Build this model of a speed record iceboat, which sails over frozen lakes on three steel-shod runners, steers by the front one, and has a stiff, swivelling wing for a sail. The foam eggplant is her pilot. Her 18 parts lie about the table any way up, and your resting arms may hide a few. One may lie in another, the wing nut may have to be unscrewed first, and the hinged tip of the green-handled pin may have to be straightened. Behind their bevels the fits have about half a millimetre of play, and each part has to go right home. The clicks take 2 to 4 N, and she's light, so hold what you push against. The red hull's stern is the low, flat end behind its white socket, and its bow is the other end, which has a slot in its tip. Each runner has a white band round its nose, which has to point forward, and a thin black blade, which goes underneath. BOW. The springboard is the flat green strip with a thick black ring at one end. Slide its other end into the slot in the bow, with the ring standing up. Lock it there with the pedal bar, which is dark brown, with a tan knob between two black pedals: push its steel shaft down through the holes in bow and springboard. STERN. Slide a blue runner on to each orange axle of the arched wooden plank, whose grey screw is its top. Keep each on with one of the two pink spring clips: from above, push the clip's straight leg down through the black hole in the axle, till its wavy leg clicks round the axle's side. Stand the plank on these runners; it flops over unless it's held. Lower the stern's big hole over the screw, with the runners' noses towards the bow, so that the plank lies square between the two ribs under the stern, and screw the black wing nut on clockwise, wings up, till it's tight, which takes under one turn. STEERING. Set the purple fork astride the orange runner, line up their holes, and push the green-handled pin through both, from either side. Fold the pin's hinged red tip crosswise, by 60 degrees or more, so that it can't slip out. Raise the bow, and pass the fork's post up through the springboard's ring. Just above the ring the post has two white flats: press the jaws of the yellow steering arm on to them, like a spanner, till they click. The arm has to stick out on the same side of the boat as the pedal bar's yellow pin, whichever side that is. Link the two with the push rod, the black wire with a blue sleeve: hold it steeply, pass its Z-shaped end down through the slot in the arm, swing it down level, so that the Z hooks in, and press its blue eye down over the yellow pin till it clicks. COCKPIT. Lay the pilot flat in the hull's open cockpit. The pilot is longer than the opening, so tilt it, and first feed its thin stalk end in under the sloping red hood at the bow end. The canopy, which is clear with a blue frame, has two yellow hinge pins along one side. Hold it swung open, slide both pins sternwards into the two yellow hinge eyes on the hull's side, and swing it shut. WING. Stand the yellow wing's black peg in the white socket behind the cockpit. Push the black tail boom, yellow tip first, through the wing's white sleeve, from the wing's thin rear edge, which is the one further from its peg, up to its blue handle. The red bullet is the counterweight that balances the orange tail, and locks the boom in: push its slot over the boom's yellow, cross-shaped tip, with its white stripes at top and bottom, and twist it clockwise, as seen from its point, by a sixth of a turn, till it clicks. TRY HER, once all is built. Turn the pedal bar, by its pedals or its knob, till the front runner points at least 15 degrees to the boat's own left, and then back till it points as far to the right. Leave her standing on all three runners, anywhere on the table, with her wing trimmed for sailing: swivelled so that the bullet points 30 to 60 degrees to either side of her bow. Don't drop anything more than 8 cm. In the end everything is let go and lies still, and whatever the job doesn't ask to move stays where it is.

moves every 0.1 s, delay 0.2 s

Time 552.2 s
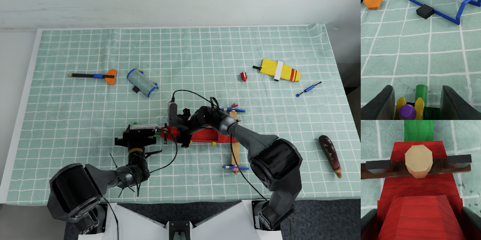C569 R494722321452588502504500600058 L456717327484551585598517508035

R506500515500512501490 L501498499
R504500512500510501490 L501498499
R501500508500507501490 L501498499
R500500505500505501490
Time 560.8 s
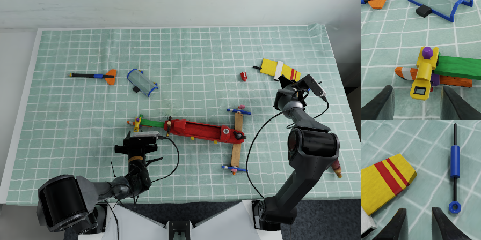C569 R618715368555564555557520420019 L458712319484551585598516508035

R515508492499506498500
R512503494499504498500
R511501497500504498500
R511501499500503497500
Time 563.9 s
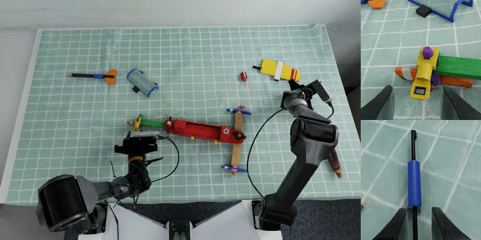C569 R632726368562563547549516414019 L458712319484551585598516508035

R498502502
R497501502
R496501503
R496501503
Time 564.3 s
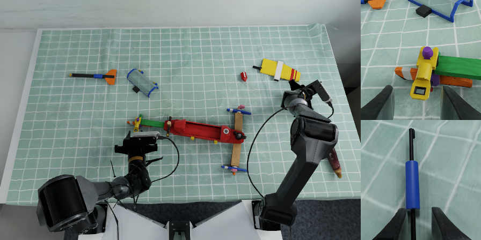C569 R633727369561564546549516414019 L458712319484551585598516508035

R497501502
R498501501
hold
R499500500499499500481
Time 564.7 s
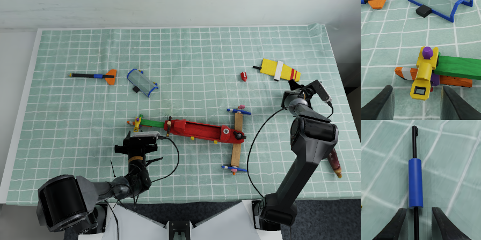C569 R632727369560564547550517415019 L458712319484551585598516508035

R500500500499499500481
R500500500500500500495
hold
hold
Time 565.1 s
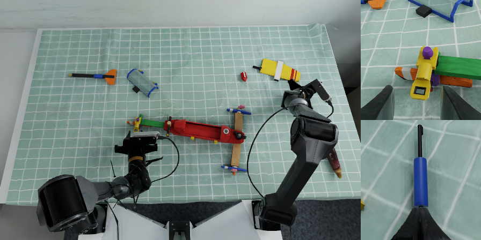C569 R632727370560564548551516415000 L458712319484551585598516508035

hold
hold
hold
hold
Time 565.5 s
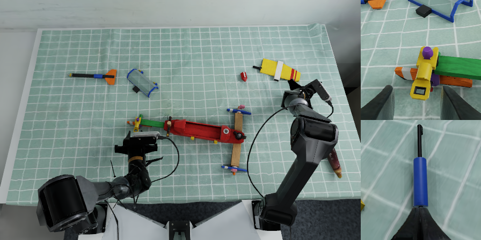C569 R632727370560564548551516415000 L458712319484551585598516508035

hold
R500500499499500500517
R500500499499500500517
R500500499499500500510
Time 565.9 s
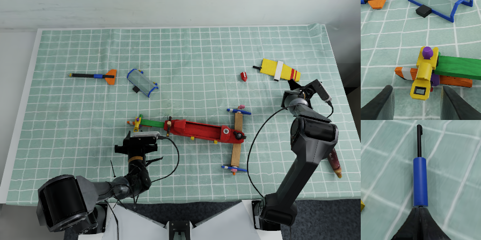C569 R632727370560564548550516415003 L458712319484551585598516508035

hold
hold
hold
hold
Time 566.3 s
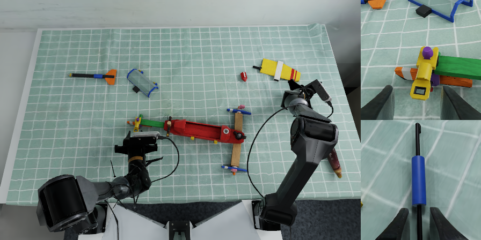C569 R632728369560565547550516415016 L458712319484551585598516508035

hold
hold
hold
R498497499
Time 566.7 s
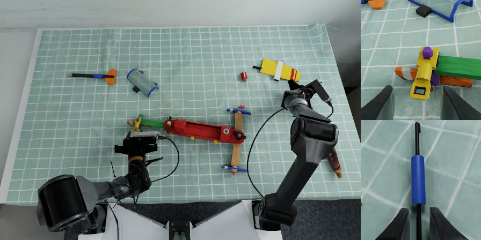C569 R632728369560565547550516415016 L458712319484551585598516508035

R495494497
R489488492
R483483487
R483484487
R485487488
R491493492
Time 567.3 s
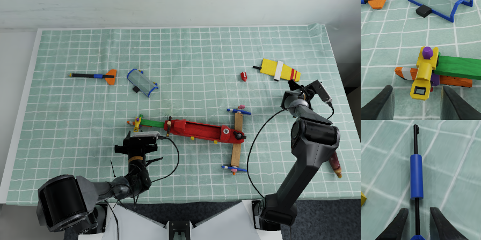C569 R628723366559565547550517415016 L458712319484551585598516508035

R495497494
R498499496
R499499497
R499499497
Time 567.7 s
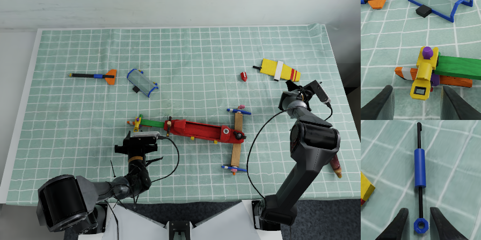C569 R626722365559565548550517415016 L458712319484551585598516508035

R499499497
R499499498
hold
hold
hold
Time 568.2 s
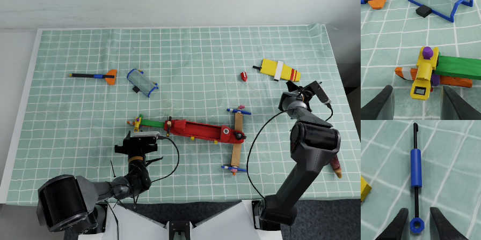C569 R627721364560565547550516415016 L458712319484551585598516508035

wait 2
R504504504
R507508507
R506508508
R508509509
R510509509
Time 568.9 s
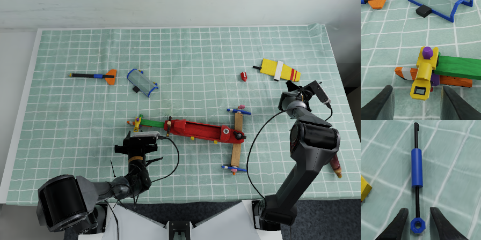C569 R627723365560565547550515415016 L458712319484551585598516508035

R510508509
R509508509
R507508509
R507508509
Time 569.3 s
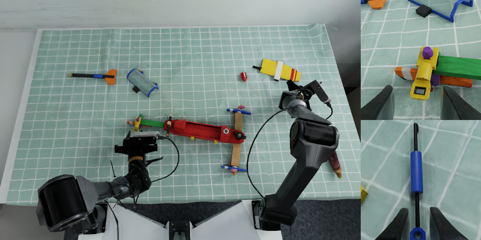C569 R629724367561565546549515414016 L458712319484551585598516508035

R506509509
R506508508
R504506506
R503504505
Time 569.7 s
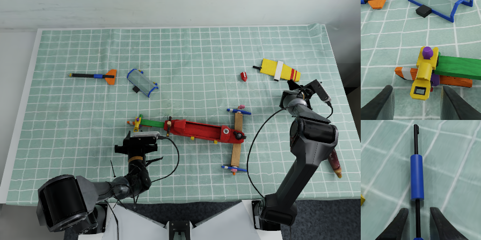C569 R630726368561565546549515414016 L458712319484551585598516508035

R502504505
R502503505
R502504505
R501503504
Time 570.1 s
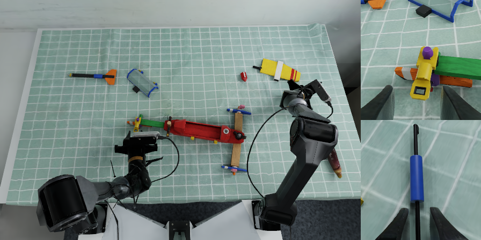C569 R631726369561565546549515414016 L458712319484551585598516508035

R501502502
hold
hold
R500499500501500500484
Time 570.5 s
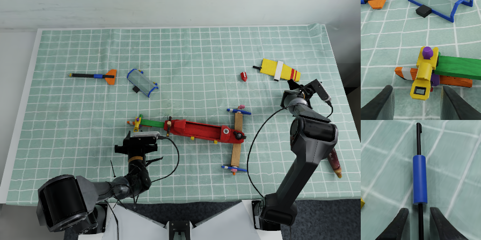C569 R631727369560565547550516415016 L458712319484551585598516508035

R500499500501500500484
hold
hold
hold
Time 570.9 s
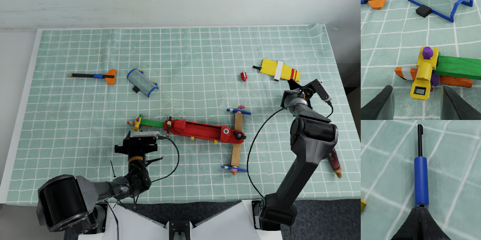C569 R631727370560564548550517415000 L458712319484551585598516508035

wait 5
R499501499499500500517
R499501499500500500517
R500500500500499500510
hold
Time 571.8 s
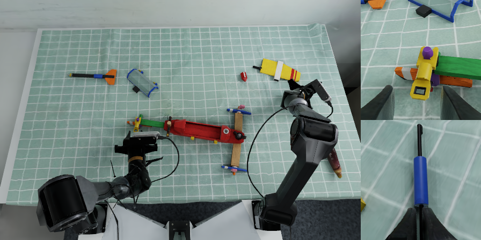C569 R631727370560565548550516415016 L458712319484551585598516508035

hold
hold
hold
hold
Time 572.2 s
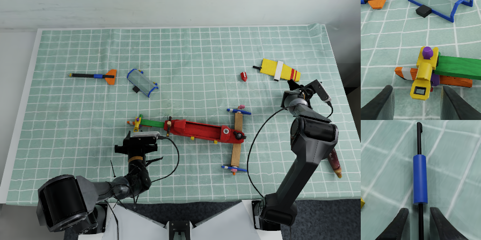C569 R631728369559565548550517415016 L458712319484551585598516508035

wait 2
R497497498
R495495496
R489488492
R483483489
R483483489
R485486491
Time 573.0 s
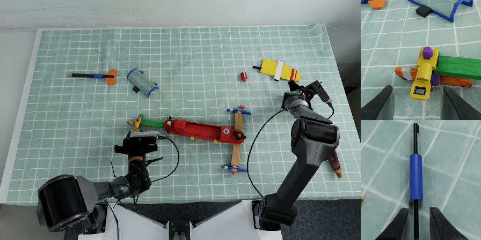C569 R629725367559565548551517415016 L458712319484551585598516508035

R492492493
R497496496
R500498497
R500499498
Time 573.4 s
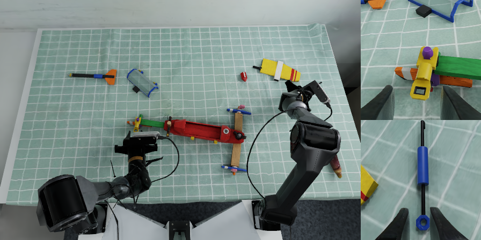C569 R625721365558565549552517416016 L458712319484551585598516508035

R500498498
R500499498
hold
hold
hold
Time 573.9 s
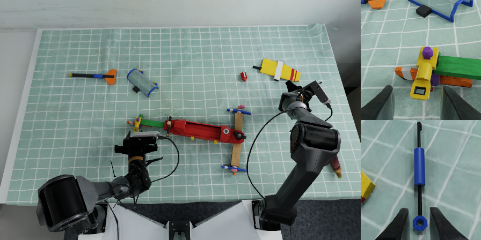C569 R626721365559565548551517415016 L458712319484551585598516508035

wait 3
R502502502
R505504504
R509508507500501500500
R510510510
R512511510
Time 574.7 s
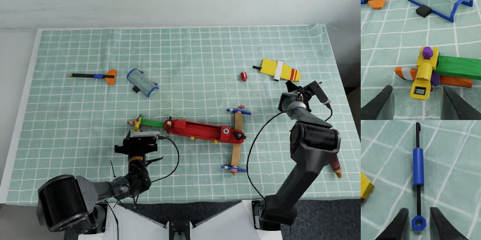C569 R626722365559565548550517415016 L458712319484551585598516508035

R510508507
R509507506
R508507507
R508508508
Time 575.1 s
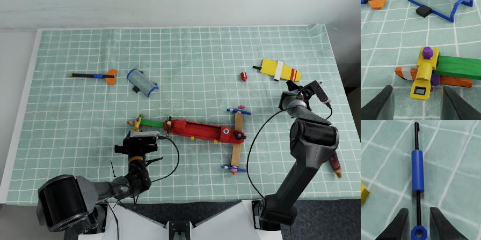C569 R628724366560565547549516414016 L458712319484551585598516508035

R507507508
R506507508
R506507508
R505506507
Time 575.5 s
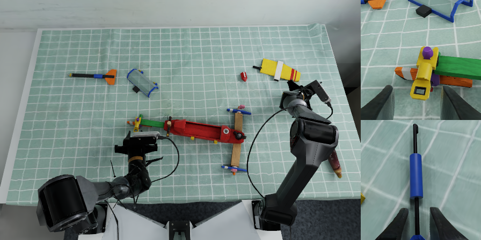C569 R630726368561564547549515414016 L458712319484551585598516508035

R503505506
R502503505
R502503505
R502503505
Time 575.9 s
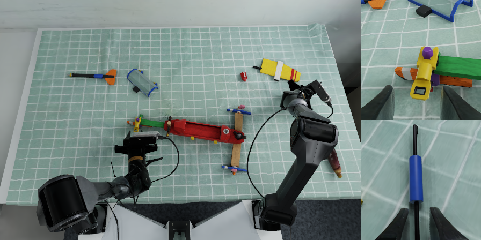C569 R631726368561564546549515414016 L458712319484551585598516508035

R502503505
R501503503
R501502502
hold
hold
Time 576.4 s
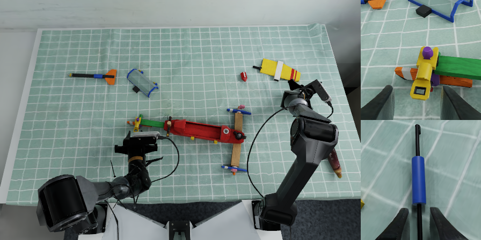C569 R631727369560565547550516415016 L458712319484551585598516508035

hold
R500500500500500500484
R500500500500500500484
hold
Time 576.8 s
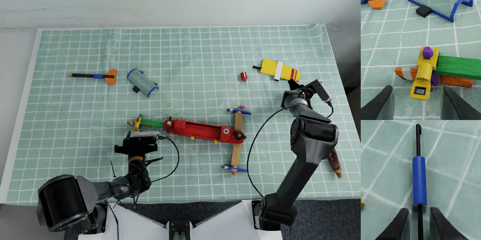C569 R632727369560565548550517415010 L458712319484551585598516508035

hold
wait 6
R500500500500500500517
R500500500500500500517
R500500500500500500510
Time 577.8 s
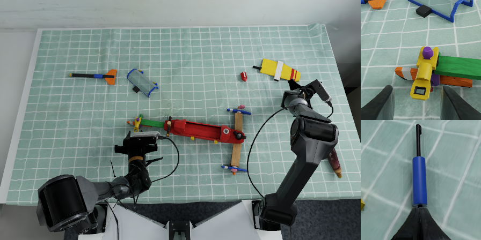C569 R632727369560565548550517415006 L458712319484551585598516508035

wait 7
R497498498
R495495496
R489489491
R482483486
R482482485
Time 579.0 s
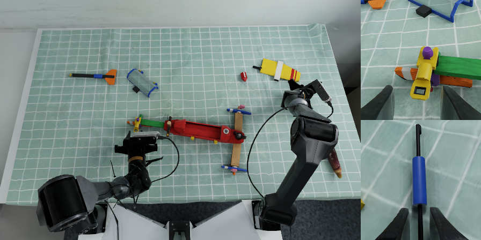C569 R631727369560565548550517415016 L458712319484551585598516508035

R484485487
R491491490
R496495492
R498497494
